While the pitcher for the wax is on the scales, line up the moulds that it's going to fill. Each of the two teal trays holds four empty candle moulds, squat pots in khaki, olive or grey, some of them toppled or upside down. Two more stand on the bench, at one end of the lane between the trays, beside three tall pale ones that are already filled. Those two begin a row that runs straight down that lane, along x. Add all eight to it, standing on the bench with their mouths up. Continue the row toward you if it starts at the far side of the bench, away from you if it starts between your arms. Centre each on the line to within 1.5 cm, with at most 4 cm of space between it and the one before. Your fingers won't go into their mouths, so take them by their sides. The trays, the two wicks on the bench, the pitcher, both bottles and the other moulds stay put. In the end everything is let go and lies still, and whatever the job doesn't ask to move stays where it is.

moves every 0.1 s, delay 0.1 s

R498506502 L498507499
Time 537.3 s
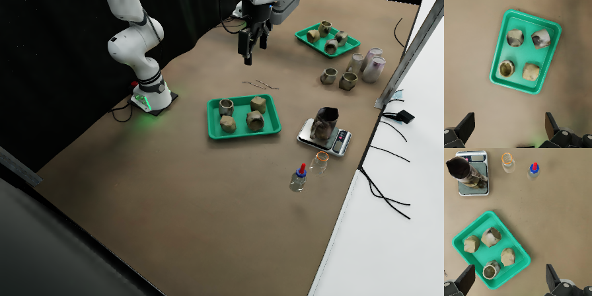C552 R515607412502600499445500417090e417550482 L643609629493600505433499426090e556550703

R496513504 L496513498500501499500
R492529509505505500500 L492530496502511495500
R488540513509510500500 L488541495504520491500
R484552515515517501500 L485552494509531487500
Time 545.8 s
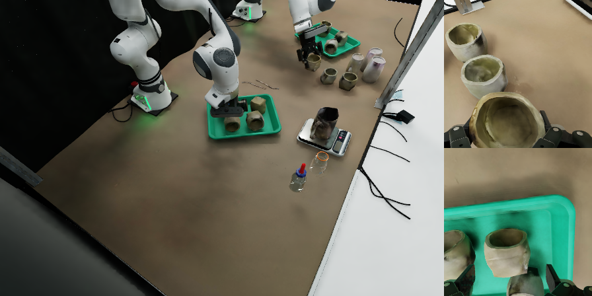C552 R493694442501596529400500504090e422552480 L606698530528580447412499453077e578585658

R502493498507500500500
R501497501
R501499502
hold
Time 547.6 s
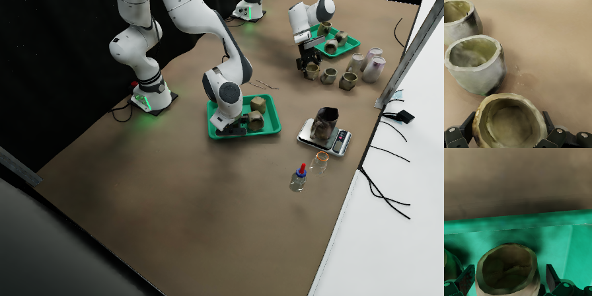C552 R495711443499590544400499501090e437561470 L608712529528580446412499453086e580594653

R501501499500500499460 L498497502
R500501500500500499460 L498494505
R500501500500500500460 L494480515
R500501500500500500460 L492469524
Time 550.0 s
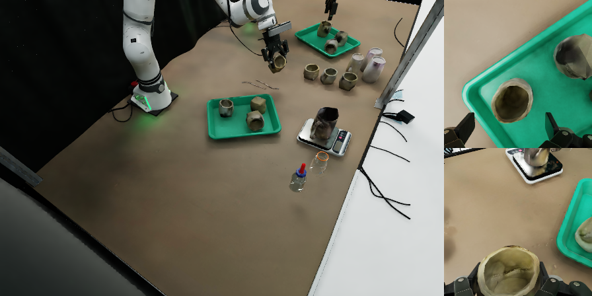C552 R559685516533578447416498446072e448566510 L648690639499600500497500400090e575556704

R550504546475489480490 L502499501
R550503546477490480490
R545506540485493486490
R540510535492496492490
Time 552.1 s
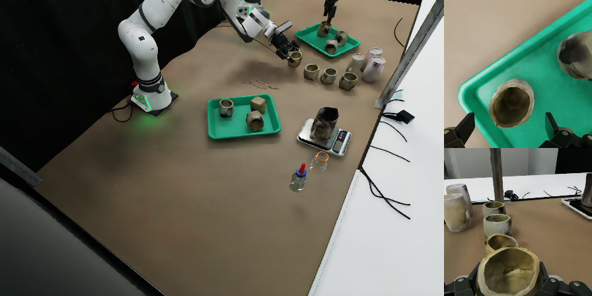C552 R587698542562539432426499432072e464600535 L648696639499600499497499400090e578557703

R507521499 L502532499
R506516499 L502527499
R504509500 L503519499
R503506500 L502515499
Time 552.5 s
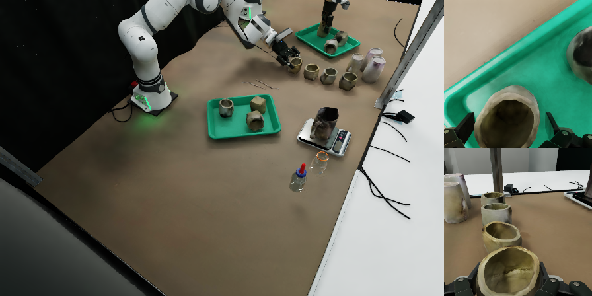C552 R589706541562539432426499432072e466606535 L648708639499600499497499400090e586563702

R503503500500500500519 L502508499
R503502500500500500519 L502504499
R502502500500500500519 L502502499500500500460
R501502500500500500513 L501502499500500500460
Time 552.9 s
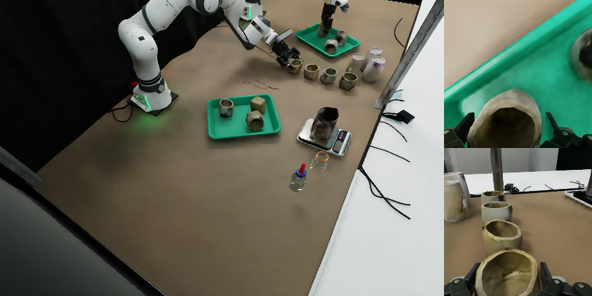C552 R590707541562539432426499432082e466607535 L648711639500600499497499400089e589564701

R499498502 L501502500500500500460
R497494504 L501501499500500500460
R489478508 L501498499500500500460
R481466511 L501494499500500500460
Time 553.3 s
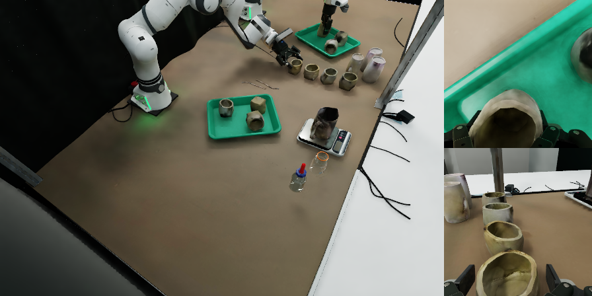C552 R589706542562539432427500432090e466607535 L648711639499600499497499400072e589564701

R468460491504502504500 L497480497500500500460
R460463470508503508500 L493467495
R462477449517506515500 L475462479501505500490
R467488447524509520500 L459467465501509501490
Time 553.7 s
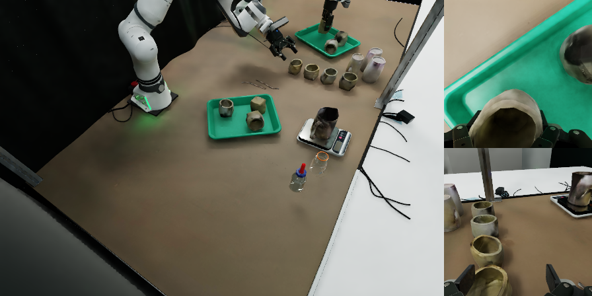C552 R576689536556549433424499435090e458585528 L646702636500600499495499400072e583561701

R471497447527511522500 L447480453500514501490
R469499450527511521500 L449486455500518500490
R466498450529511520500 L451493455500520500490
R466497448530511519500 L449493454501520501490
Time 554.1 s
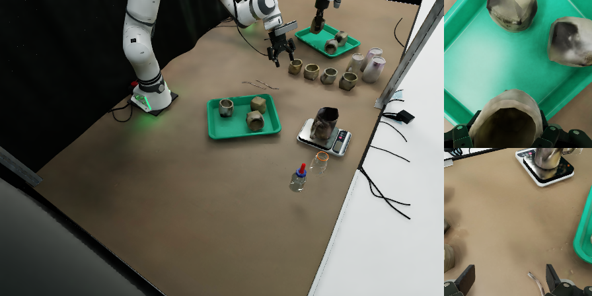C552 R564687514526584452414497449090e451568507 L626694617500600499472499404072e573556697

R466497445532511517500 L450494453501520500490
R464499446533512515500 L451495452500520500490
R465498446533512512500 L451498452500520500490
R465497445531511511500 L452498453501520501490
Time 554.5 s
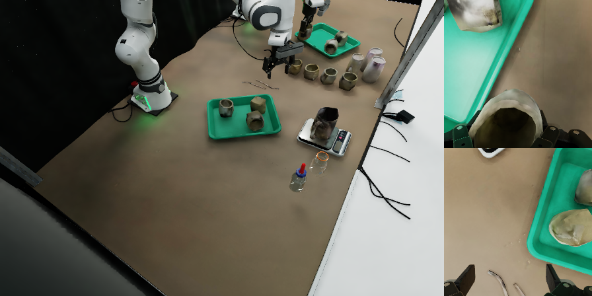C552 R549685489498600493407496465090e444561489 L604692597500600499444499417072e572558690

R467498444530511508500 L452498451501520500490
R468498444529512505500 L451498451500520500490
R469500442525512502500 L451499452500519500490
R469500441522512501500 L451500452501519500490
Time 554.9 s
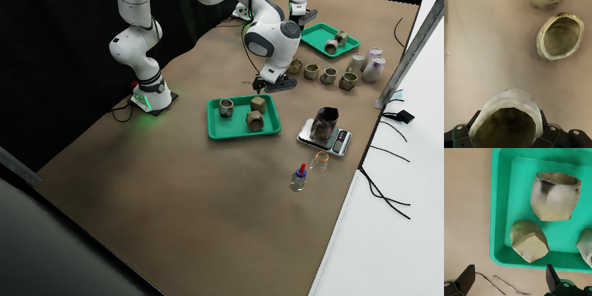C552 R534684464491593535402497481090e441562474 L582691577499600499421499438072e574564680

R474504450514508500500 L459506456501513500490
R477509456508504499500 L466511460501507500490
R488514479 L485515476
R495515495 L497515487
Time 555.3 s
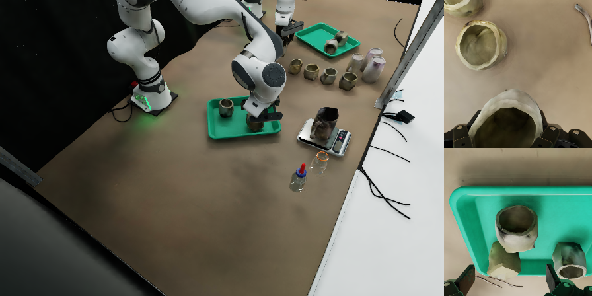C552 R523687443495585553400499492090e440565463 L565695560498600500412499453072e574572667

R501509502 L504507497
R501504500 L502501498
R501499498 L500498499
hold
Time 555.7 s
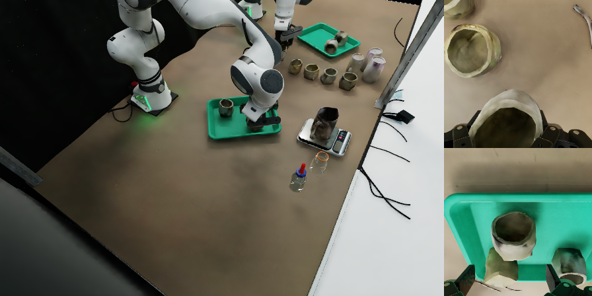C552 R522690443495585553400499491090e440566462 L565698558498600501412499453072e575576664

hold
hold
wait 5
R499511504499498500500 L501508499
R499521507499496500500 L501516499
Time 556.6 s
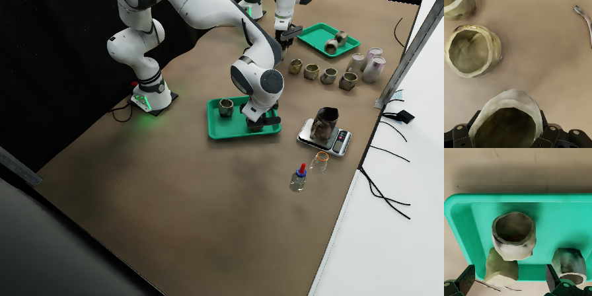C552 R522690442495585553400500491090e441567461 L565698558499600501412499453072e575576664

R498533509498496500500 L502525498
R499536508498496500500 L502528496
R498533507 L503522496
R499529506 L503517496
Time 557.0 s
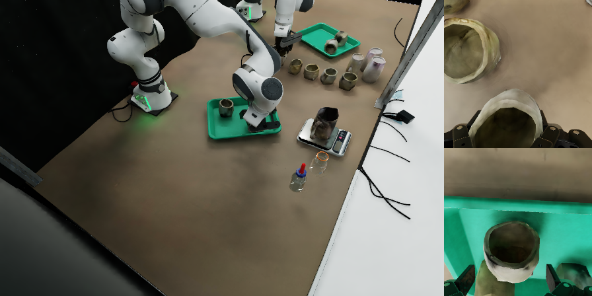C552 R522701446492585551401500486090e444570460 L566706558499600501412499453072e576579661

R499521503 L502509497
R500515502 L501505497
R501507502 L500503498499500499518
R501504502 L500503498499500499518
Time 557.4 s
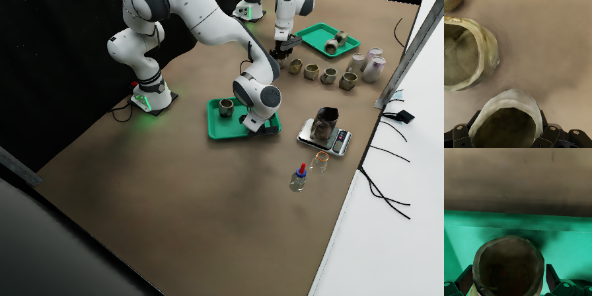C552 R521711448492586551401499485090e447574458 L566710557499600501412499453072e577582659

R500502501499500500460 L500503499500500500518
R500502500499501500460 L500502500500500500512
R500502500499501500460 L500497500
R500501500500500500460 L499493500
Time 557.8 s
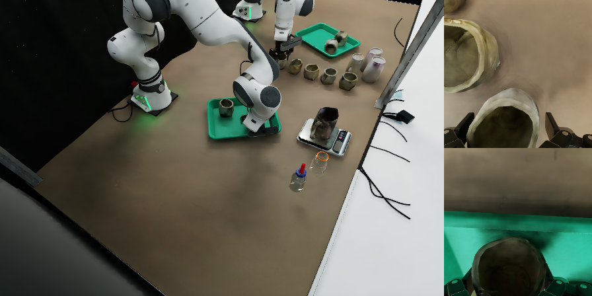C552 R521712448492586551401499485080e448574458 L566710557500600500412500453090e577582660

R500497500500500500460 L501475501
R500494500500500500460 L503460503
R501478502 L522450510504505500500
R501465504 L538452517507509499500
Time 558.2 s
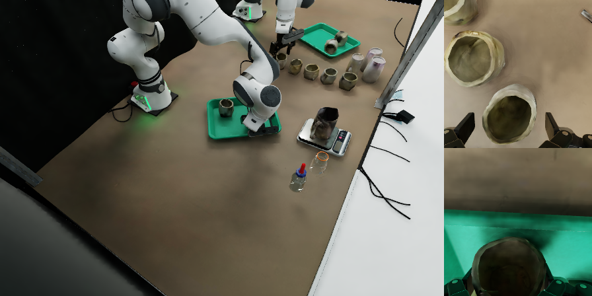C552 R522710448492586551401500485080e447572459 L569698557501600501411501454090e576577663

R504446511497500499490 L556471521513515498500
R506437516495499498490 L563485523518521497500
R509433524489498495490 L565496522521522498500
R510435526486498494490 L567496519520522500500
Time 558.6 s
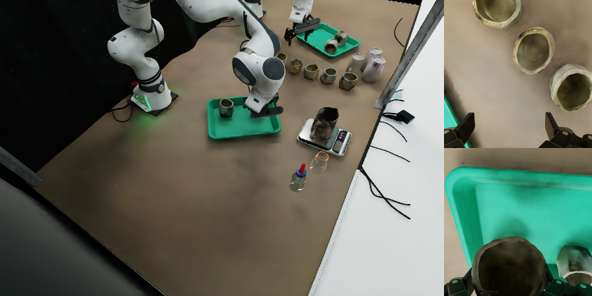C552 R525688452495589546401502484080e438562469 L592686567507598521403512478090e578576666

R512443534483498493490 L568497521521521502500
R515447538482497493490 L567497521521521502500
R519455545481497493490 L566500520522520503500
R520461550481498493490 L567500520522520504500
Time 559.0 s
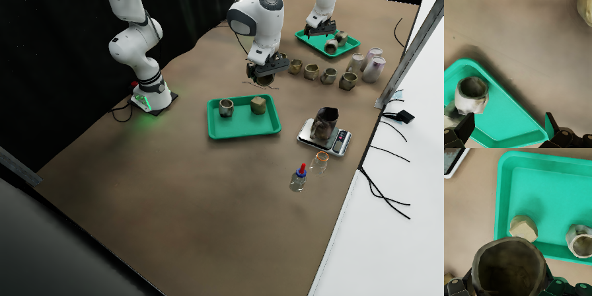C552 R531663467503597523403509478080e423552486 L621685578516587546401510514090e583588659

R522472556481498493490 L559505518517514504500
R523478557481498493490 L551511516511509503500
R522486561481497494490 L528514511505504502500
R521489562481497494490 L512515506
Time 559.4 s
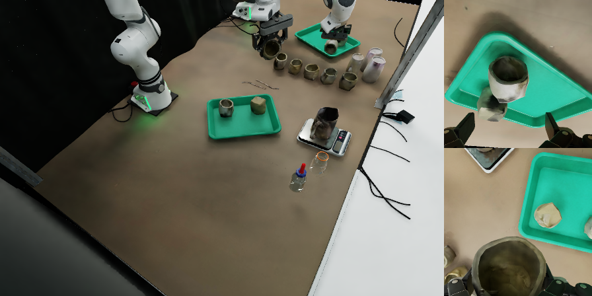C552 R540651492513599497405512471080e417549496 L644688587521577561405500532090e585603652

R517495564481498494490 L499509500
R515499564481498494490 L499504500
R510506565481498494490
R508510566481498494490
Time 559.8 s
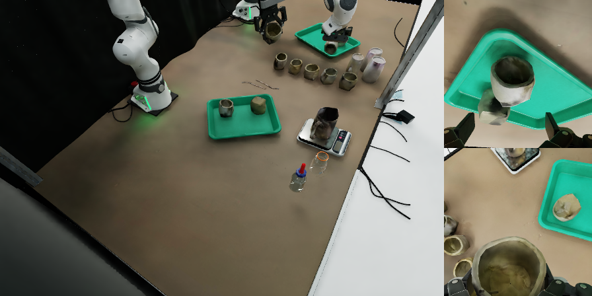C552 R546650520523593472408511462080e423552501 L645691588521576561405500532090e586605652

R504521562480498495490 L499502499
R503528560480499495490 L500502499
R502539553480499494490
R502545548481498494490
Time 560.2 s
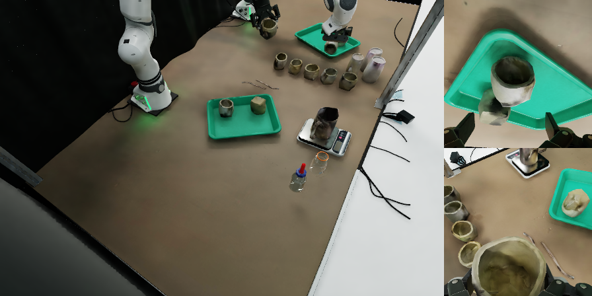C552 R546660547530580448410506457080e441561508 L646691588521576561405500533090e586604652

R502553540483498495490
R504555536485499496490
R505552526490500497490
R505547521494500498490
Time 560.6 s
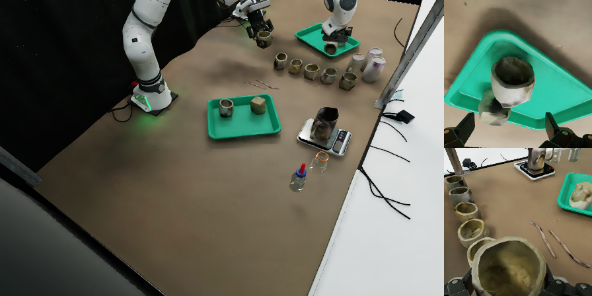C552 R545681562536566434412500453080e456578523 L645691587521576561406500533090e586604652

R506530509
R506518503
R504505501
R502499501
